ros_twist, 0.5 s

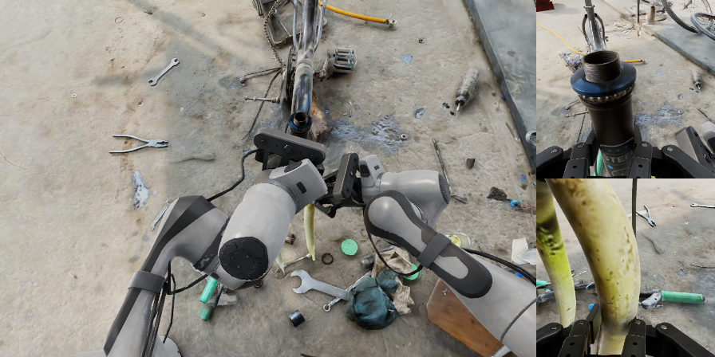R 509 -76 303, 7 75 -65, 98 -16 -8, 31. L 519 -16 566, 82 -15 -56, -18 -98 0, 38. Camera 163 -11 1253, 37 6 -93, 16 -99 0

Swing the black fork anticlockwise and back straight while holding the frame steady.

right_twist: {linear: {x: 0.011, y: 0.011, z: -0.003}, angular: {x: 0.04, y: 0.00, z: 0.24}}
right_gripper: {position: 0.000}
left_twist: {linear: {x: 0.001, y: 0.000, z: 0.002}, angular: {x: 0.00, y: 0.00, z: 0.00}}
left_gripper: {position: 0.000}
